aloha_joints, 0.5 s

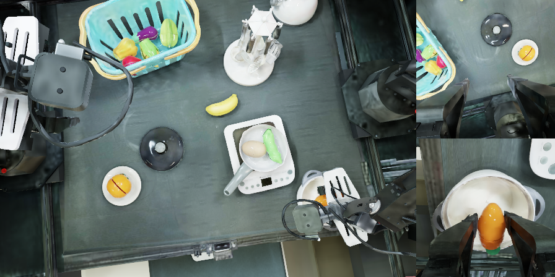R joints 47 1 34 -3 53 44, -229 -256 64, 2 3 -100, 99 12 2, 32. L joints -1 -23 7 0 90 14, 7 194 322, 0 -25 -97, -97 25 -6, 48. Camera -132 11 712, 14 -2 -99, -14 -99 0
[-0.017, -0.393, 0.121, 0.006, 1.571, 0.240, 0.75, 0.826, 0.023, 0.593, -0.058, 0.924, 0.761, 0.51]

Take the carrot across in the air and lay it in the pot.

[-0.017, -0.393, 0.121, 0.006, 1.571, 0.240, 0.76, 0.819, 0.111, 0.630, -0.074, 0.805, 0.761, 0.00]
